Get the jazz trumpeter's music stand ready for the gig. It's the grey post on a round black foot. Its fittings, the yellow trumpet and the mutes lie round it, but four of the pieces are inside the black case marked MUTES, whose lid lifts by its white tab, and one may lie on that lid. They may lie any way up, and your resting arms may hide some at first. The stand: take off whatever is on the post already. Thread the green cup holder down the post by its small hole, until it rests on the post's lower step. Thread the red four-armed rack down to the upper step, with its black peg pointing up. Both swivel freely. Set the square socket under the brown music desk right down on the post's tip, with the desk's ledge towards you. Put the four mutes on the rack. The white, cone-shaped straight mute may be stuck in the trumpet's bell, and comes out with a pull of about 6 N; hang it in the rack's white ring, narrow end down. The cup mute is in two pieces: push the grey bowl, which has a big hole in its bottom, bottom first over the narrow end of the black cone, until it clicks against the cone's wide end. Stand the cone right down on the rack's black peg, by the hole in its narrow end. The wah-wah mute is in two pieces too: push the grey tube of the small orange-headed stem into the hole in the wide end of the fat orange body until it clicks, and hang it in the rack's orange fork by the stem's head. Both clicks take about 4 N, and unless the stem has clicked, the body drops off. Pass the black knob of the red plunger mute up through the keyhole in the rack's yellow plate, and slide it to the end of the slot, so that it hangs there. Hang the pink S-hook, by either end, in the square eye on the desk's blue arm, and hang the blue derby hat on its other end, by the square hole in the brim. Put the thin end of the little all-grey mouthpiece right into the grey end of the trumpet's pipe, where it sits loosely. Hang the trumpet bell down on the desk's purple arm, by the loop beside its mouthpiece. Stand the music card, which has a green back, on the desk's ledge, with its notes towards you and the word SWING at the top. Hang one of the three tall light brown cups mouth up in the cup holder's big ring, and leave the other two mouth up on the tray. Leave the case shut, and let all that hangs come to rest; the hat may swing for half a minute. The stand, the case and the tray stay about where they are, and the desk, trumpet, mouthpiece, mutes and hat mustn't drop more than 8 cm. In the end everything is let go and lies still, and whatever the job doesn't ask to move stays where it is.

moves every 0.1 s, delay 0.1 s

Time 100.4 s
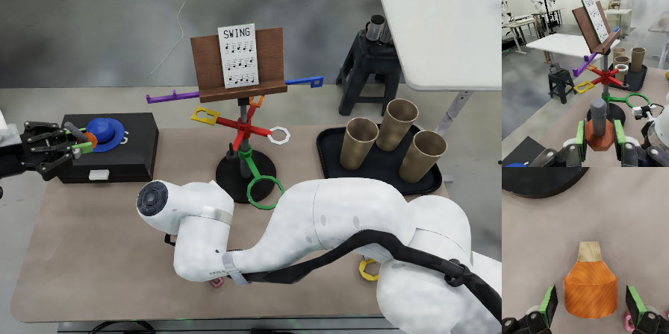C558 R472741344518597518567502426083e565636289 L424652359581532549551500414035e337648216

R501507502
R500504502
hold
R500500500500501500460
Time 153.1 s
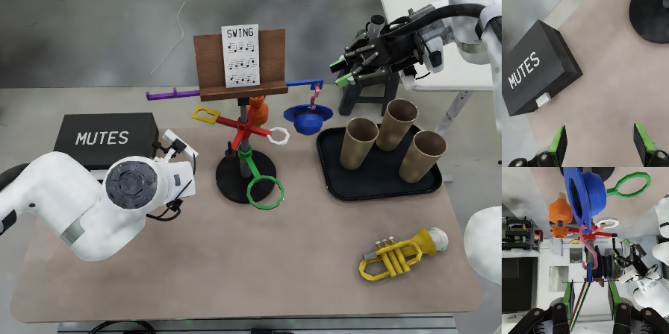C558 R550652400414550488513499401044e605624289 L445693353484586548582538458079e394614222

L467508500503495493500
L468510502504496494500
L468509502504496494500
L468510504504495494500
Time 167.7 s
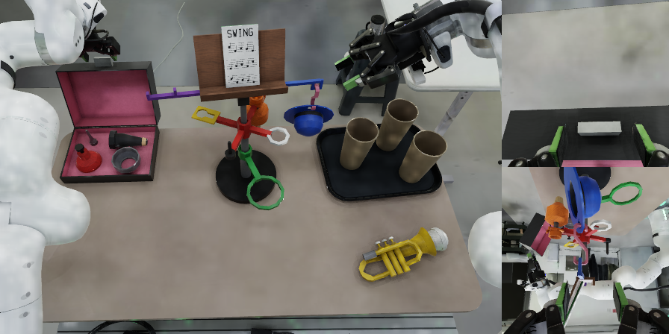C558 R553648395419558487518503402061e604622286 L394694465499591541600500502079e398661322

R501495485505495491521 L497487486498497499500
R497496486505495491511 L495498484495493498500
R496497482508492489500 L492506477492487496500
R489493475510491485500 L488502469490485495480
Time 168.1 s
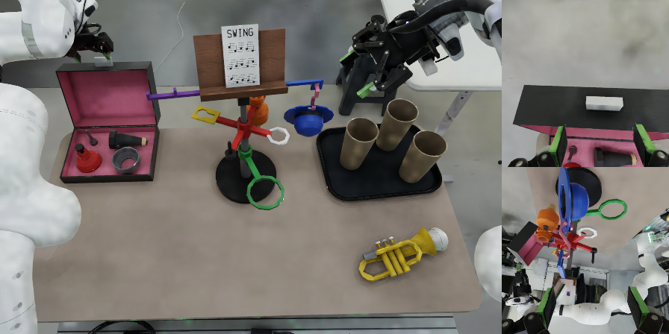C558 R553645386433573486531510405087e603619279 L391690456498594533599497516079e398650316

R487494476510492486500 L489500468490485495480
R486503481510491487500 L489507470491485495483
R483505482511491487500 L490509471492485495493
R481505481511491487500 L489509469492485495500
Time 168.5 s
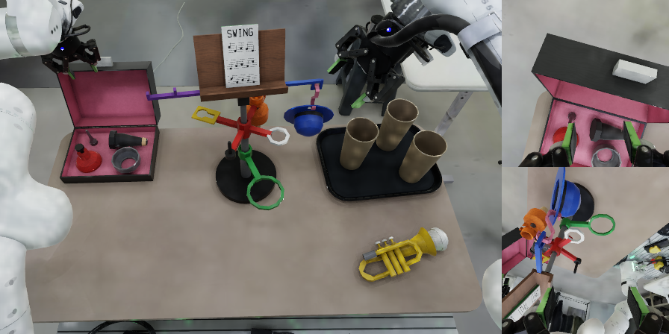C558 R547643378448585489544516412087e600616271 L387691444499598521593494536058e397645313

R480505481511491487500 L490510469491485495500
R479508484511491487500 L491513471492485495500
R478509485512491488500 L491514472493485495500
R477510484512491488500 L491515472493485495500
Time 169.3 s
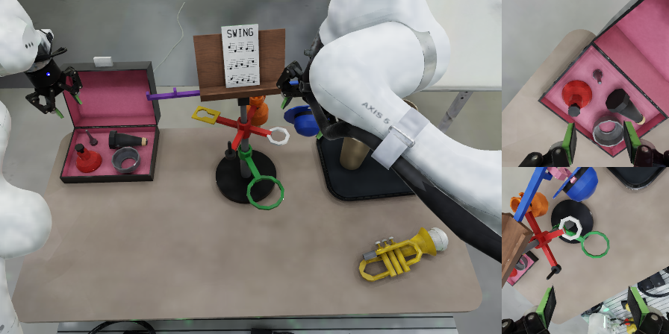C558 R527650363483598511574520436087e597612255 L378703421508600499565496576058e395635305

R475513488512492488500 L495518482496486495500
R475514489512491488500 L496519485496487495500
R475515489513491489500 L496519487496488495500
R474514489513492489500 L497516490497489495500
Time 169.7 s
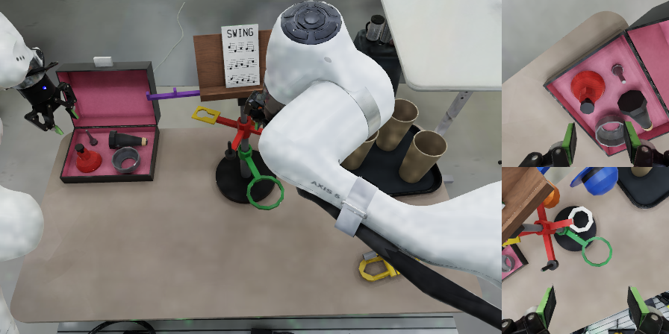C558 R515656358498596527586516451087e595612251 L376711414515599494547498588058e394633302

R475515489512492489500 L498515492497489496500
R475515491512492489500 L499515493498490496500
R474516493512492490500 L499514495498491496500
R474517492512492489500 L499513497499493497500
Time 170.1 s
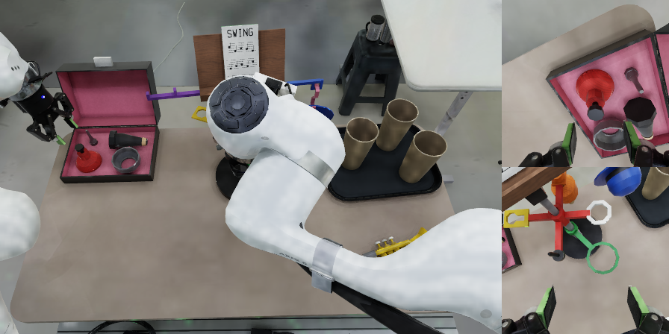C558 R504662353508589544593508465087e593612249 L375718410522597492532500595058e392633302

R474516491512492489500 L501512498499496498500
R474516493513492490500 L503511499
R474517493513492490500 L503511499500499499500
R474518493512492490500 L503509499
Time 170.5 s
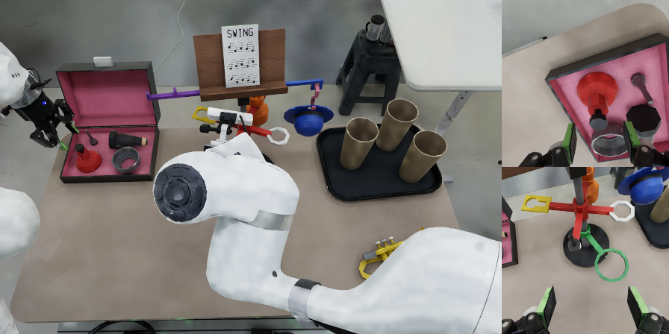C558 R493669349515578561598498479087e588613252 L375722410525597492527501596058e392633303

R473517493512493489500 L504509499
R474517494513493489500 L503508500
R474517493513493490500 L503508500
R475518494512493490500 L502505499
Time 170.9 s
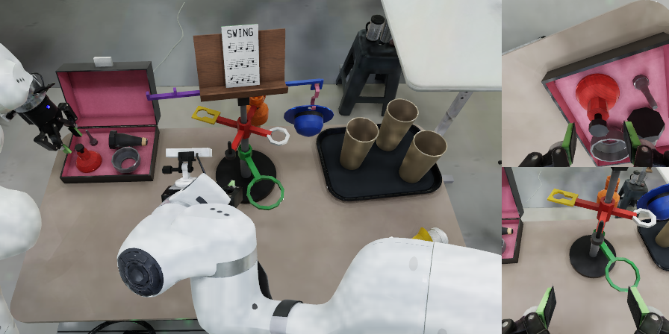C558 R480678345518561577598483491087e581616258 L375726409525596492526501596058e392634303

R475517494513493490500 L501502499
R473518494513492490500
R474518493513492490500
R477517495512494491500
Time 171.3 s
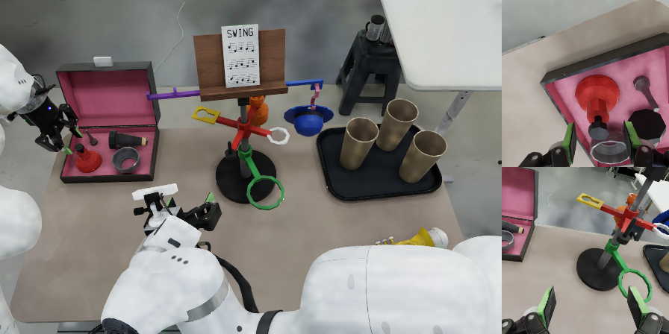C558 R471685342516545588595470498087e573619263 L376727409525596492526501596058e392634303

R481514496510495492500
R484511498508496494500
R492504500504498497500
R493504499504499497500
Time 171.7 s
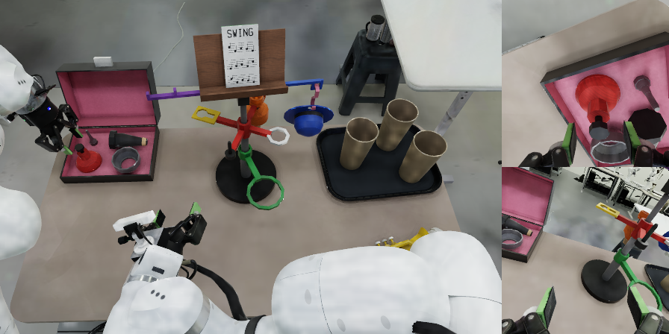C558 R464692340514532594592460500087e565624267 L376727409525596492527501596058e392633303

R492504499504498497500
R491507497504498497500
R494505499503498497500
R495502500504499498500
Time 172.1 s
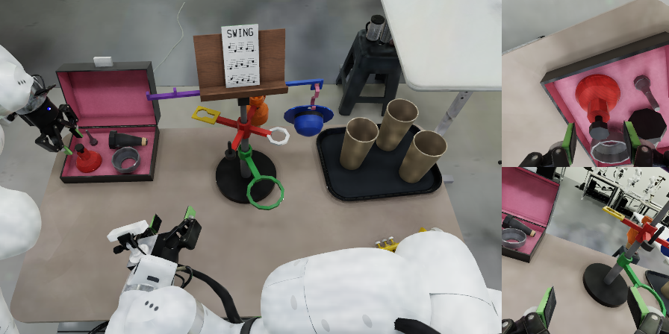C558 R461694340512527595590456501087e562627268 L376727409525596492527501596058e392633303

R494503499504499498500
R494504499503499498500
R494503499502498498500
R497501500
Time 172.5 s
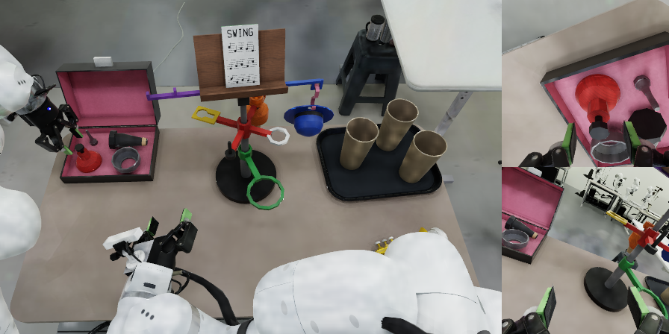C558 R459696339511523597588453501087e559628269 L376727409525596492527501596058e392633303

hold
hold
hold
L501503500500495500500
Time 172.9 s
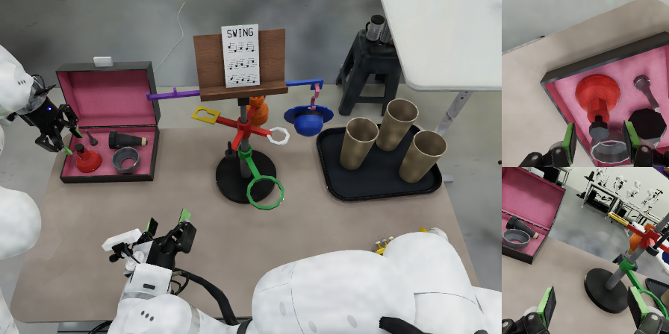C558 R458696339510522597588453501087e559629269 L376727409525596492527501596058e392633302

L502506499500489500500
L502508498500487500500
L502508498500486500500
L503509499500488500500
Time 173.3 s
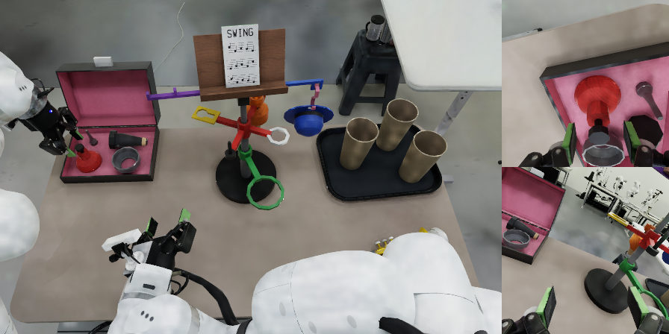C558 R458696339510522597588453501087e559629269 L376729409527596496511501599058e393632301

L503511499500491500500
L503511500500495501500
L502509500
L502507500
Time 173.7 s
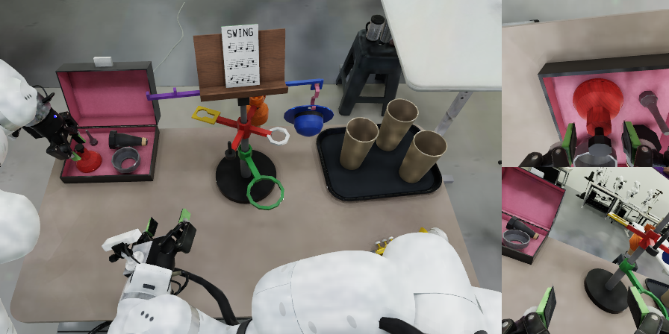C558 R458696339510522597588453501087e559629269 L378734409527596499501501600058e394631300

L501507500
L501507501
L502507501
L502506501
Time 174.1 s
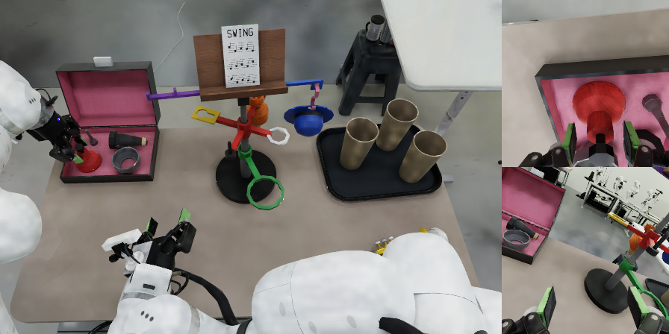C558 R458696339510522597588453501087e559629269 L378736408526596499500501600058e394631301

L501504501
L500502501
L500501501500500500460
L500500501500500500460
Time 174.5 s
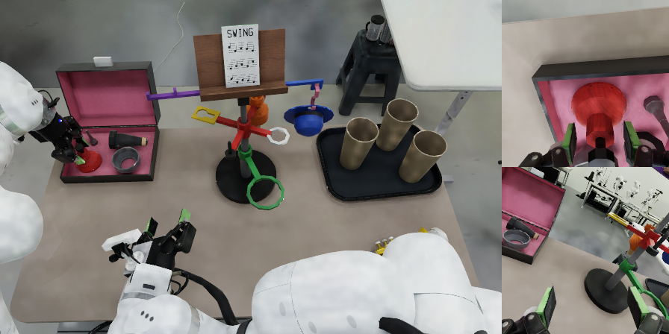C558 R458696339510522597588453501087e559629269 L379737408526596499500501600057e394632301

L500500501500500500460
L500500501500500500460
L500501500500500500466
L500501500500500500470
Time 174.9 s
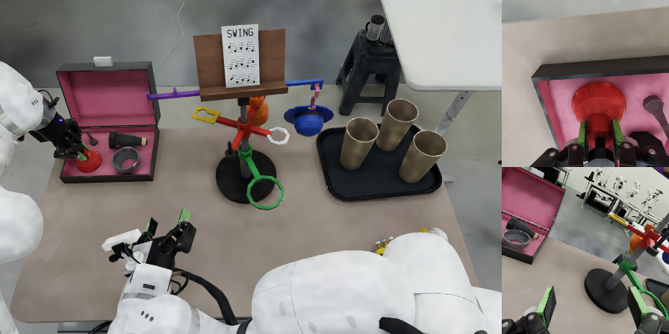C558 R458696339510522597588453501087e559629269 L379737409526596499500501600031e394632301

L500501500500500500470
R501501504 L500491500500500500470
R501501507 L500480500
R501502509 L502467498
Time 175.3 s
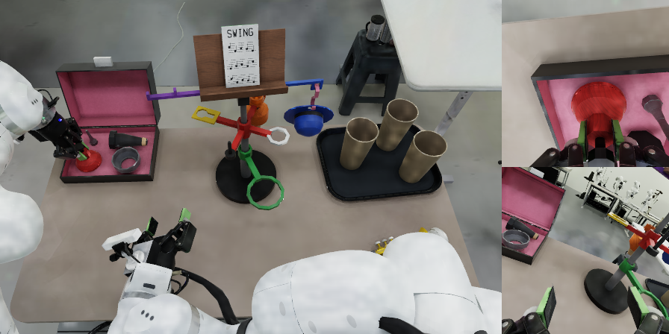C558 R458696340510522597588453501087e559629269 L379736409527596499500500600031e394631301

R500502508 L502463496499501499490
R500502505 L502475496
R500502505 L510485491499503498490
R501502506 L521489485500506497490
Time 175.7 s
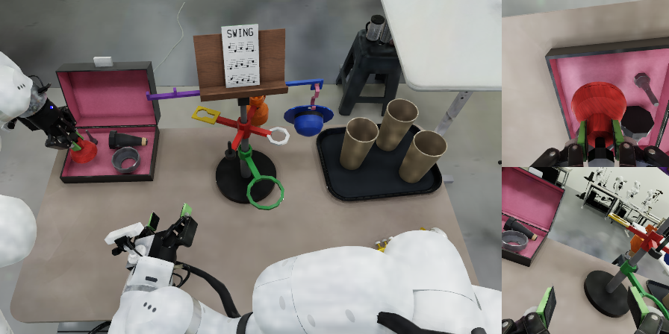C558 R458696343510522597588453501087e559629270 L380724408528596499502501600031e394628297

R501502507 L528486480500507495490
R500502507 L525486479500507495490
R499501503 L524489480499508494490
L526489481500508495490
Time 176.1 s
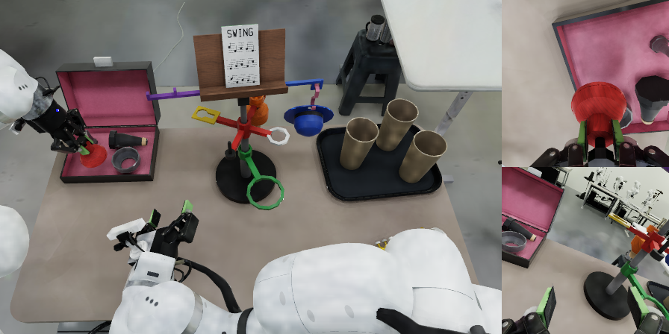C558 R459697345510522597588453501087e559629270 L391719401534594495513501599031e395624291

L526488481500507495490
L525488480500507495490
L525488480499507494490
L525488481499507495490
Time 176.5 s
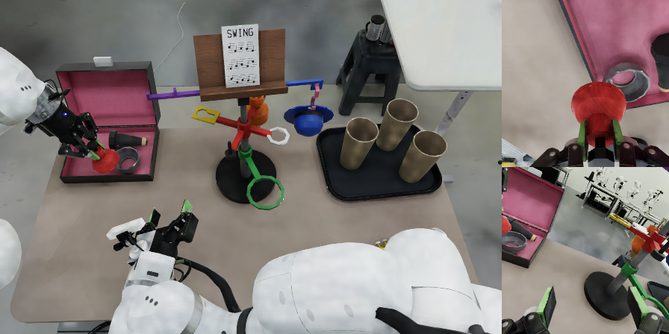C558 R459697345510522597588453501087e559629271 L402714393541591490524499597031e396621286

L525488481500508495490
L525487481500508495490
L525488481500507495490
L525488481500507495490
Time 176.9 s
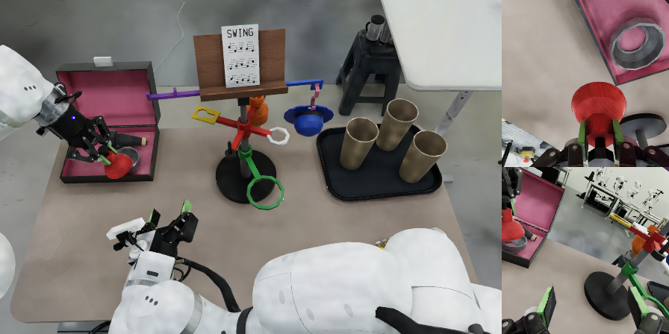C558 R458697345510522597588453501087e559629271 L413709385546587485535498593031e397618281

L526488480500507495490
L525488480499507495490
L525488481499507495490
L525488481500508495490
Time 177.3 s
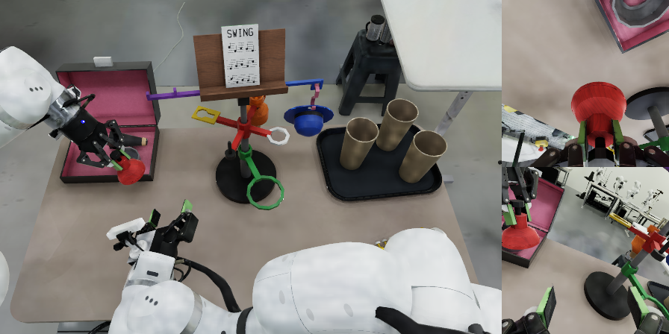C558 R459697345510522597588453501087e559629271 L425704377551583478546495588031e398616276

L525488480500508495490
L525488480499507495490
L524488481499507495490
L524488481500507495490
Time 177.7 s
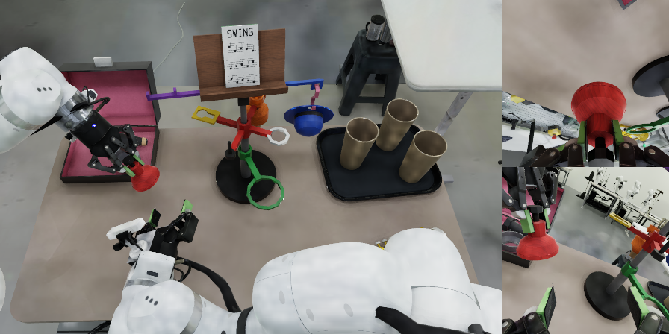C558 R459697345510522597588453501087e559629271 L435700370554579472555492583031e399615273

L525488480500507495490
L525489480500508495490
L523490482499507495490
L518491485499505496490
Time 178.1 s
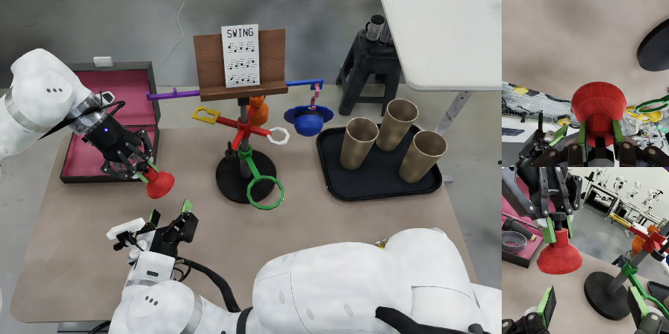C558 R459697345510522597588453501087e559629271 L446696362557575466563487577031e400614270

L514492488500504497490
L507495493
L507496493500502499490
L506496493500503499490
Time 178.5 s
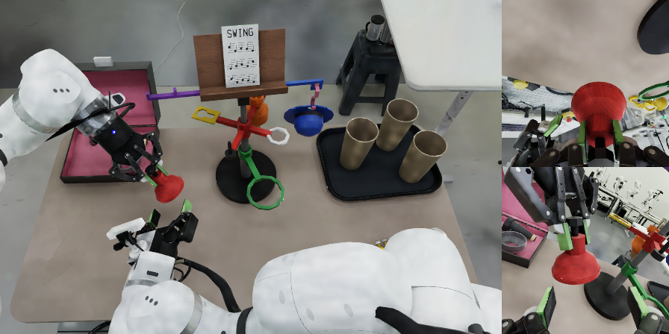C558 R459697345510522597588453501087e559629271 L451693358558572463566484573031e400614269

L508495492500503498490
L506496494
L505496495499501499490
L505496494500502499490
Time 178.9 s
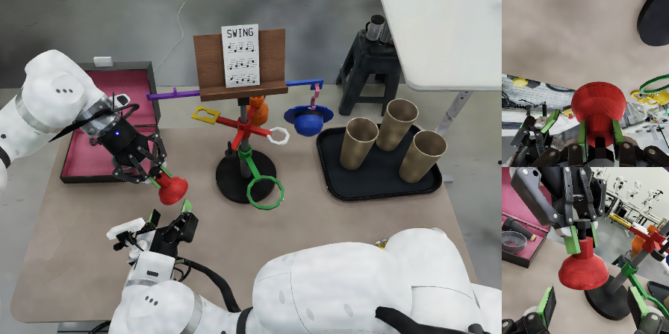C558 R459697345510522597588453501087e559629271 L454692356559571461568483571031e401614269

L506496494
L504497495500502500490
L502498496
L500499498
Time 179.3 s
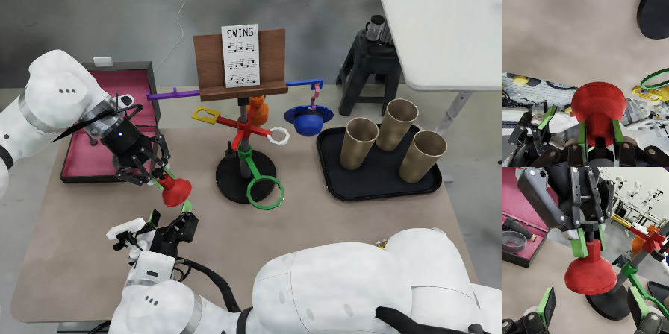C558 R459697345510522597588453501087e559629271 L456691355558570460570482569031e401613268

hold
hold
hold
hold
hold
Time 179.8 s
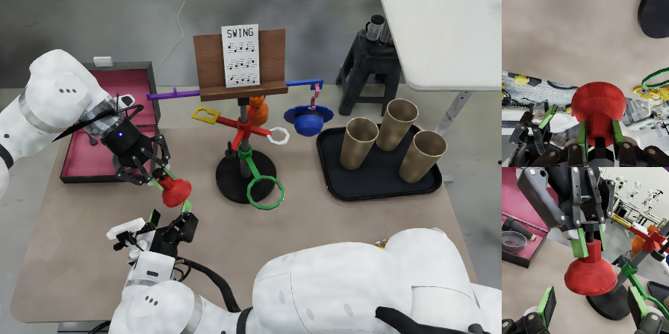C558 R459697345510522597588453501087e559630271 L456691354558571459570482569031e401613268

hold
R501503509
R502505516
R501506519
R500503509
R499501505
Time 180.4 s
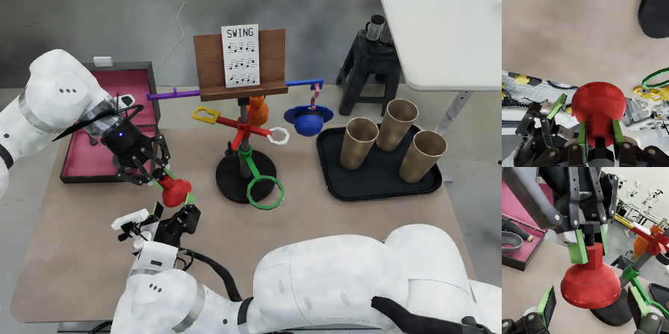C558 R459699351511522597588453501087e559630273 L456691354558571459570483569031e401613268

R500502506
R500502509
R500502508
R500501504
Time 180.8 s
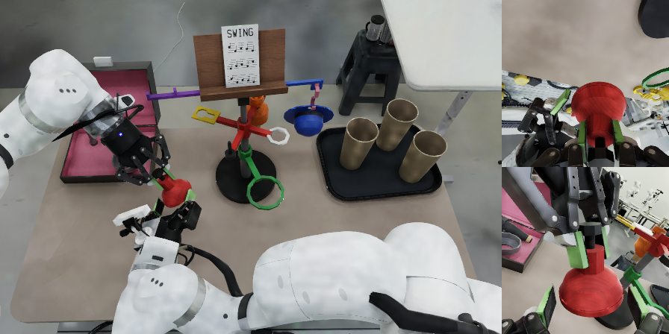C558 R460699354511522597588453501087e559631274 L456691354558571459570483569031e401613268

R500501504
R500502506
R500502508
R500501505
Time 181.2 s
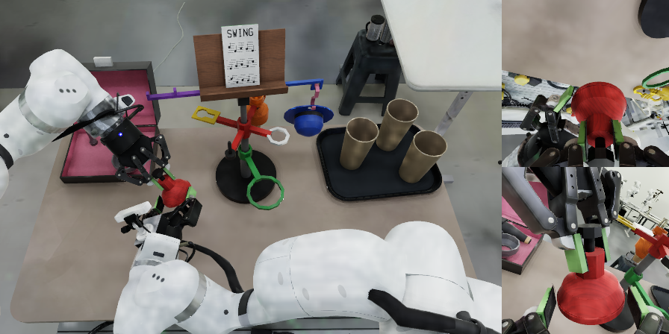C558 R460700356511522597588453501087e559631274 L456691354558571459570483569031e401613268

hold
R499500499500500500460
R499500499500500500460
R499500499500500500460
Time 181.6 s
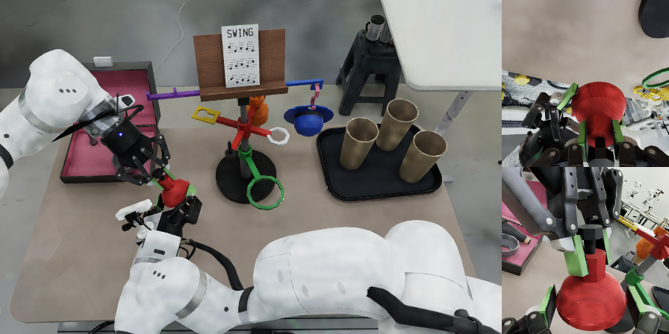C558 R460700356511522597588453501078e559631275 L456691354558571459570483569031e401613268

R500500500500500500460
R500500500500500500460
R500500500500500500460
L500500500500500499528
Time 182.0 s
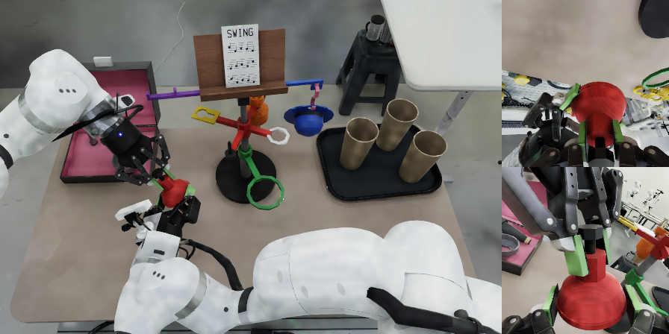C558 R460700356511522597588453501078e558631275 L456691354558571459570483569031e401613268

L500500501500500499528
L500500501500500500528
L500500500500500500520
L494493505500500500510
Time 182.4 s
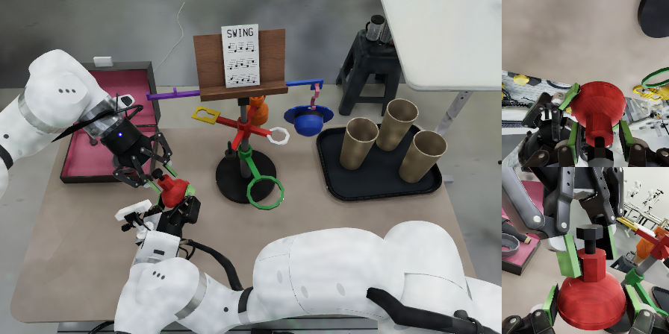C558 R460700356511522597588453501078e558631275 L456691354558570459570482569053e401613268

L488485509
L480479514
L477480516500501501500
L477496520502503501500
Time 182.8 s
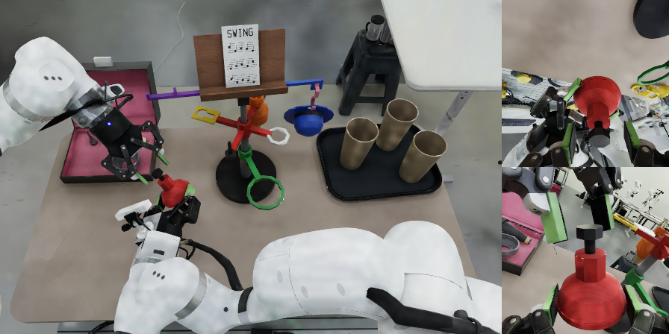C558 R460700356511522597588453501078e558631275 L450684358558571460570482569059e400614270

L479511521504506502500
R507503512502503503490 L480520522505506502474
R513507524504506506490 L481517522506506502474
R513512531506508506490 L479515521506507502477
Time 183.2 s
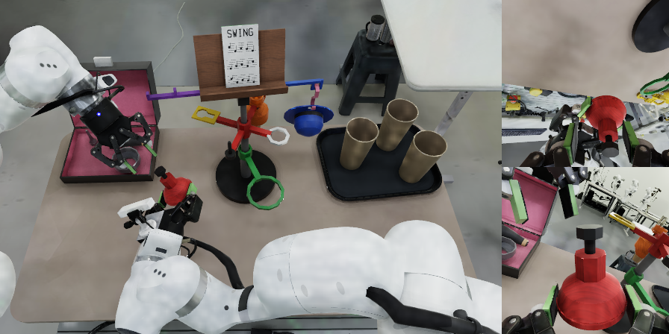C558 R462701359513521597590456497078e558632276 L441689367554574460575479563051e400617278

R508513530506507506490 L480517521506507503487
R506511529506507506490 L481518523506507504500
R506511530506507506490 L480517523507508504500
R505512530506507507490 L480517522507509504500
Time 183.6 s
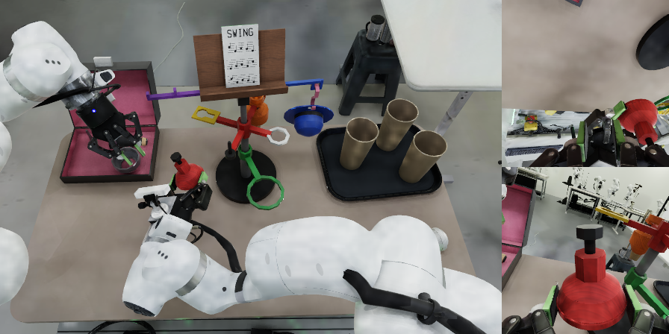C558 R467706372522514596592465484078e554639281 L433696376546580462582477552033e400620285

R502513530506507507490 L480518523506509505500
R502511530506506506490 L481518522506509506500
R503510530506506506490 L481517523507509506500
R504510528506505506490 L480517522506510506500
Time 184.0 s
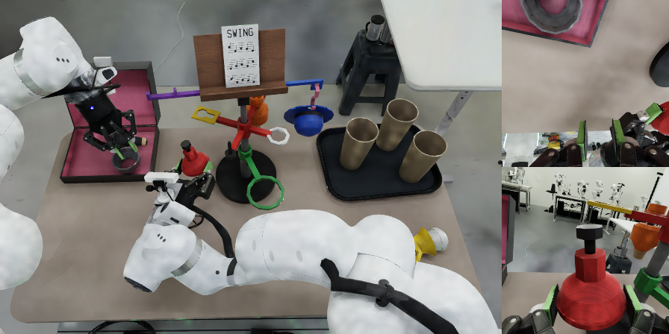C558 R469711385530509595593477473078e549648286 L425704385535587465590479539033e401625292

R503508526505505506490 L480517521506510507500
R503507523505504505490 L480518522505510507500
R504505521504503505490 L480517522505510507500
R505504519504502504490 L478517521504509507500
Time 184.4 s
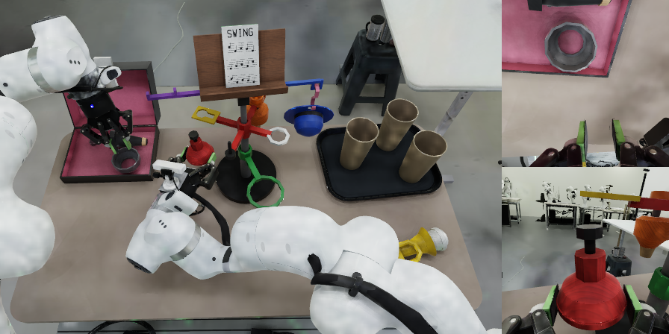C558 R471715396536505593593487465078e545657290 L416711394521592468596486523033e402629298

R505504519503502504490 L478517521504508506500
R505504517503502503490 L478517520503508506500
R504504515502502503490 L478516521503508506500
R502501508 L488509513501505504500
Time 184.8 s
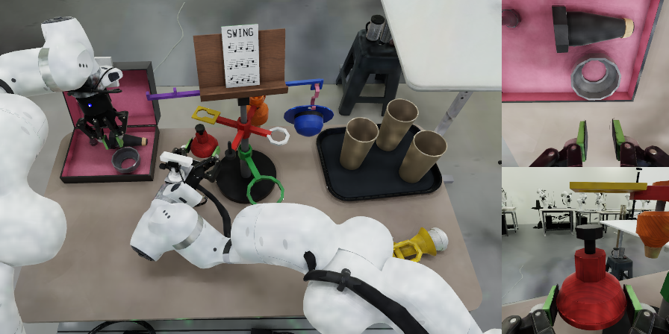C558 R473716403538503592592494462078e544662292 L407719402509595471599494510033e402635304

R502499507501501501490 L489508510501504503500
R503499507501501501490 L486508510501505503500
R504499508502501502490 L485511512502504503500
R502500505 L492508508
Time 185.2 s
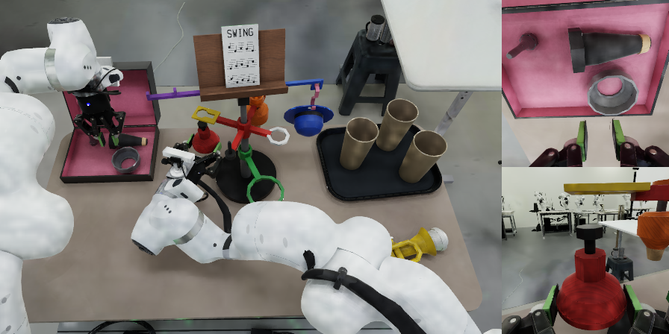C558 R474715406540503592592497461078e544663293 L402723407503596473600498504033e403639308

R500497502 L496506502500501501500
R500494501 L498508499
R500493501 L498511499500501501500
R500494501 L498509500
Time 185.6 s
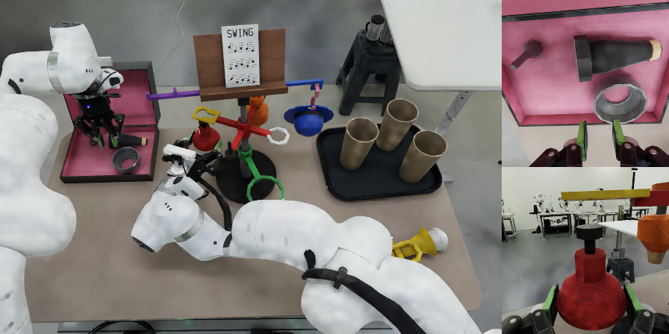C558 R474713407540502592592498460078e544663293 L400726408501596473600499502033e402640309

R501497501 L498506500
R501496501 L498506499
R501496501 L498507499
R501497501 L498507500500501501500
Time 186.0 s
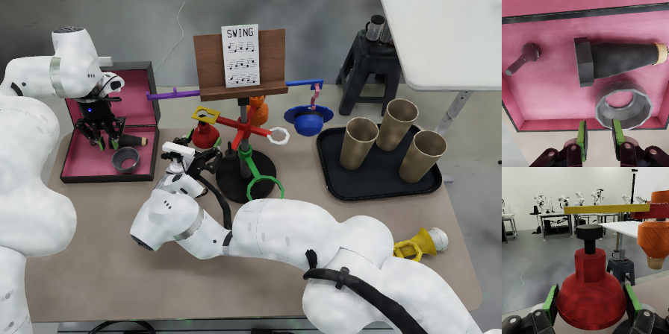C558 R474711407540502592592498460078e545662293 L399729408501596473600500502033e403640309

L499503500
hold
hold
hold
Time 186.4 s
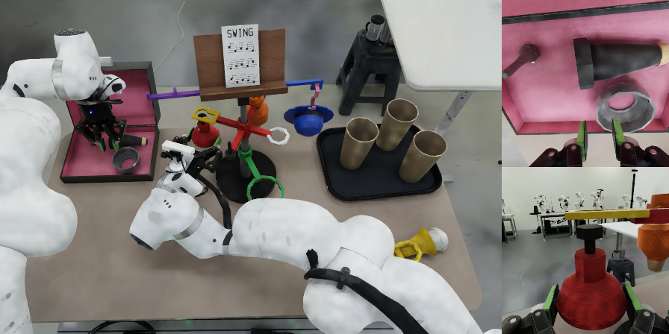C558 R474710407540502592592498460078e545662293 L399730408500596473600500501033e403640309

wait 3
R500498499
R500496499499500501490
R501494499
R501493500
R500497500
R500497500
